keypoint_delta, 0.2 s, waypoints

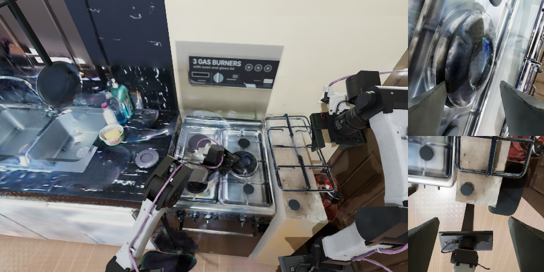R 373 515 418, -3 90 43, 100 1 6, 87. L 120 842 591, 51 53 68, 48 -83 29, 64. Camera 821, -2 74 68, 100 3 0

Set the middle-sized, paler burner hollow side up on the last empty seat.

R500500500500500500500500500 L470478483500502501490506499
